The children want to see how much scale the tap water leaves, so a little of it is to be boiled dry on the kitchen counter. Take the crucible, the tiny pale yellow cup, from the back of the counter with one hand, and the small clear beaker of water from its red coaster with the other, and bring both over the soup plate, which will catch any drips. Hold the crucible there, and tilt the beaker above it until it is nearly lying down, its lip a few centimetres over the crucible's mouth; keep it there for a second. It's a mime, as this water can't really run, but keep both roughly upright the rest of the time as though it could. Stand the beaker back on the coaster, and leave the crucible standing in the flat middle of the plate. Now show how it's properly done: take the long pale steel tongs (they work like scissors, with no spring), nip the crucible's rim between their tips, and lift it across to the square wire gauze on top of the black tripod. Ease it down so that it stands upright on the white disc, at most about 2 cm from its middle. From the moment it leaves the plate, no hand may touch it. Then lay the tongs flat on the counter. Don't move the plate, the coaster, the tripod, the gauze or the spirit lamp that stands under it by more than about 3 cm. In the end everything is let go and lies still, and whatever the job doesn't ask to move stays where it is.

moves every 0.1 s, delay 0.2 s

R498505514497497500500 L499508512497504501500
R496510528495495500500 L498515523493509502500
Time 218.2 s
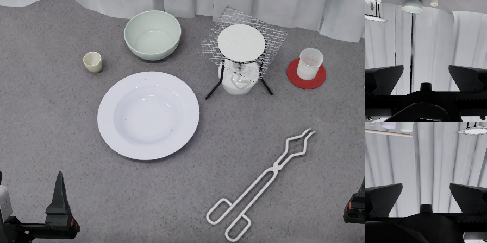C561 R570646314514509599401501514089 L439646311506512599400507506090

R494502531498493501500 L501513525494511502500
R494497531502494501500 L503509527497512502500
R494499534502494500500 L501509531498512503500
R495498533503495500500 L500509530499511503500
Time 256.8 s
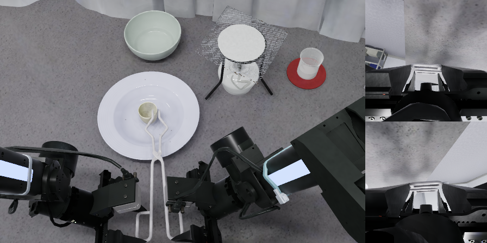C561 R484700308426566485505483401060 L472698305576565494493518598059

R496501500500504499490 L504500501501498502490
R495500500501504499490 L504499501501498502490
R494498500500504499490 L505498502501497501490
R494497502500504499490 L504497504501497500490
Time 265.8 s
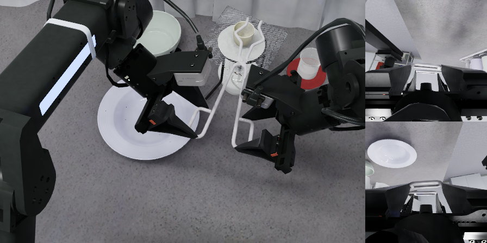C561 R514655330427568510473485405060 L497652333568565466529520594059

R497497499
R497497500
R501509494504506500490 L502513497506508498490
R504520488509513499490 L503524495511514496490
R504526488509518497490 L508531496511517495490
R502527493509520497490 L509532500510517495490
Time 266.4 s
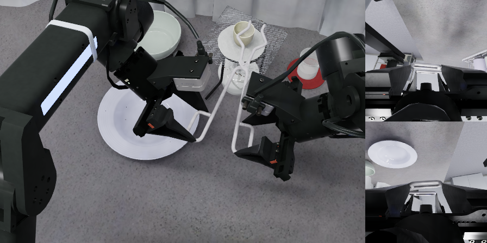C561 R514658328428567515469488406060 L497655331566566463535516592059

R501530494506519499490 L509535500508515496490
R501530495505517500490 L508535499506513497490
R500517499504511500490 L506522501504508498490
R500517500503508501490 L505522499503505498490
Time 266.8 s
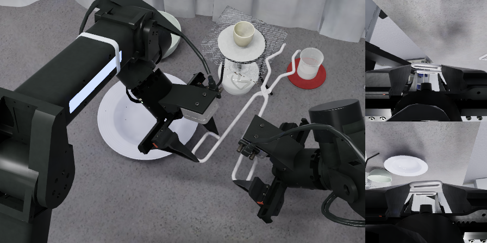C561 R515673322437569537447498415060 L500670329559566454557506582059

R500524499503507501490 L504529498503503499490
R500522498502507501490 L505528497502503498490
R501523499502507501490 L506528497502502498490
R500527499503507502490 L506531496502502498490
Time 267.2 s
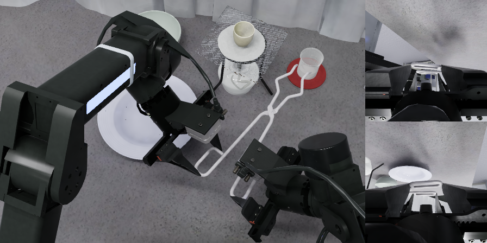C561 R516682318441569542441499419060 L501680327556566451562505578059

R501523499503506502490 L506528496502502498490
R501523500503506501490 L506528496502502498490
R500526500503507501490 L506530497502502498490
R501523499503507501490 L506528496501502498490
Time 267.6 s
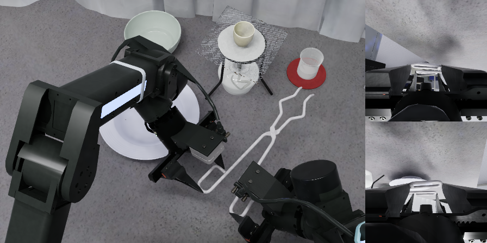C561 R516694316443569545437499422060 L501692324555567450565504576059

R501523499503507502490 L507528495501502498490
R501525500504507502490 L506529496
R501521500503506502490 L506526495500501497490
R501516502503505501490 L506521497
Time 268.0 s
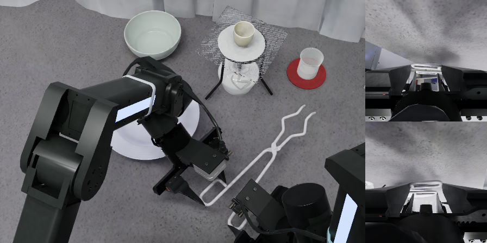C561 R516707313446569548433499426060 L502704321552568448568504573059

R501514504503505501490 L506518499
R501512504503505502490 L505515500501500497490
R501508504503504502490 L505512499
R501503505503503502490 L505507500
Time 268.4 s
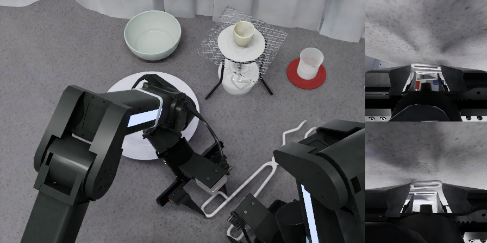C561 R516715311447569550431500428060 L503713320552568447569503572059

R501502505503503502490 L505506501
R501502505502503502490 L504505501
R501501506502503501490 L504505501
R500501506502503501490 L504505501
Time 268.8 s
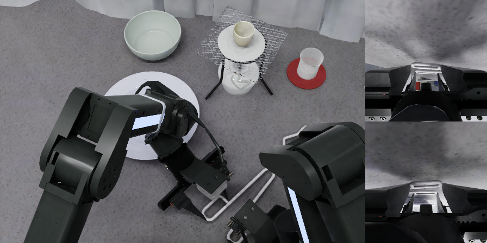C561 R516718311448569550431500428060 L503716320551568448570502572059

R501502505502503502490 L504506501
R500502504502503502490 L503505500
R500500503 L502503500
R501500502 L501502500
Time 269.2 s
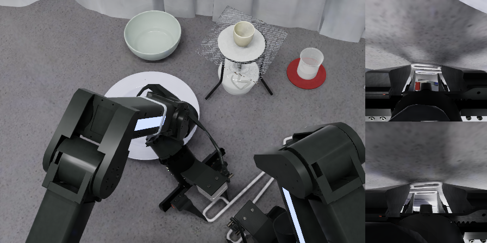C561 R516720312448567552429500429060 L504718320553567448570501572059

R502500501500501500519 L501502499499499500520
R502500501500501499519 L501502499498499500520
R504500501500502499515 L500501499497497501515
R512502504501506495500 L492502500496495505500
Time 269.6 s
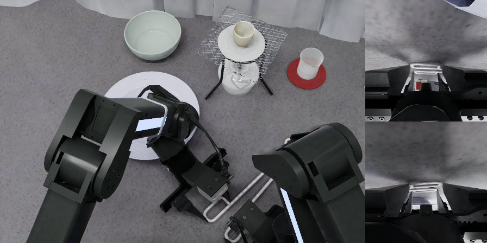C561 R514720312445566551431498428069 L505719320554567448571497570069

R512502506502506495500 L491503501496496505500
R510502507502505496500 L493502501498498505500
R507501505501504498500 L495502500499499503500
R505500503 L497501499
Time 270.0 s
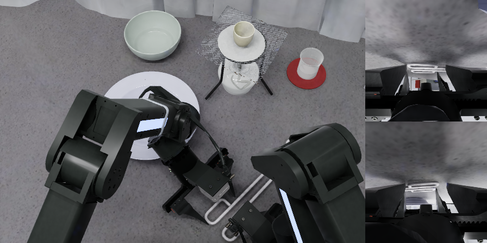C561 R514720311445566551431499428077 L506719320555566448570498571077

R503500501 L498501499
hold
hold
hold
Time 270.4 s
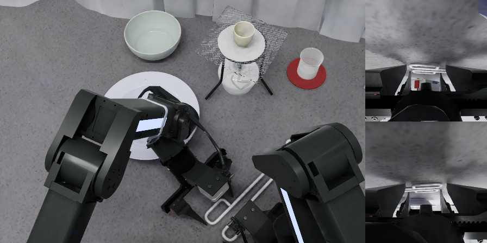C561 R516720312448567553429500430077 L505719320554566448569500572077

hold
R501489499 L498489502
R502478498 L496477504
R503471497 L493465508
R506470494 L491462509
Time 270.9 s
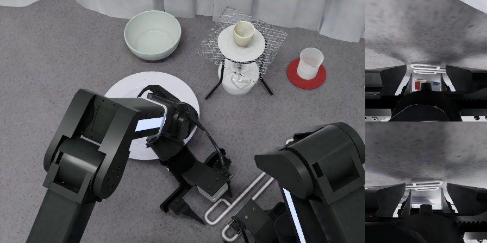C561 R516717312448567553429500430077 L504717320553567448570501572077

R508469491 L488461510
R509468489 L487461510
R505483491 L492475506
R502498494498498498500 L498489500
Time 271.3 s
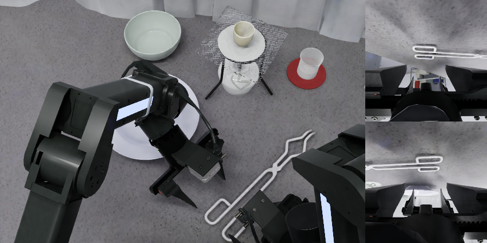C561 R518703311448565555428501431077 L500704325553568449569500572077

R500503496 L502497497
L503498498
L503498498
L503498498
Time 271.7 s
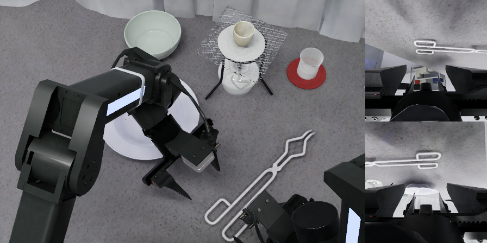C561 R520701309449567554428500430077 L498700326553568449569500572077

L503498499
L502498499
L502499499
hold
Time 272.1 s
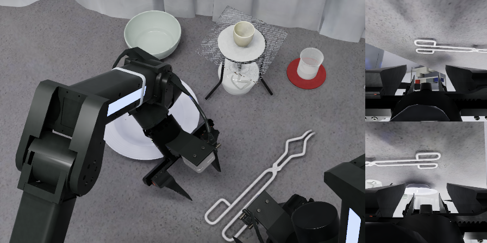C561 R519701309448567553429501430077 L498699326553567448570500572077

hold
hold
hold
hold
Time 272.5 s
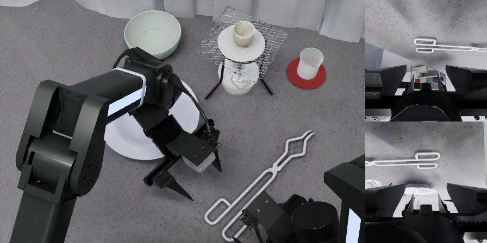C561 R519701309448567553429501430077 L499699326554566448569500572077

hold
hold
hold
hold
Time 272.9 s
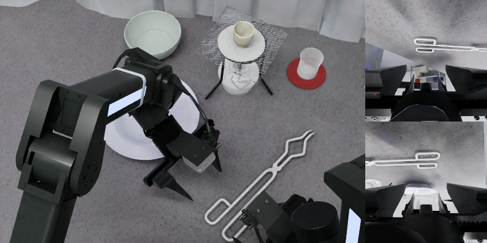C561 R519701309448567553429501430077 L499699326554566448569500572077

hold
hold
hold
hold
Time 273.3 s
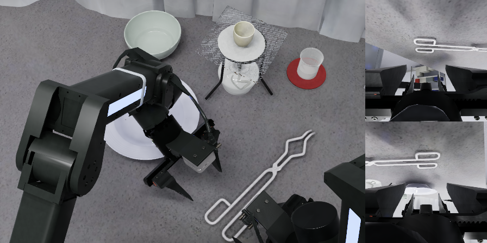C561 R519701309448567553429501430077 L499699326554566448569500572077

hold
hold
hold
hold
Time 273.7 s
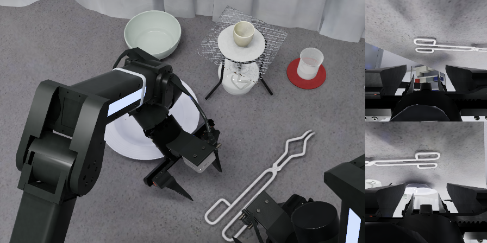C561 R519701309448567553429501430077 L499699326554566448569500572077

done
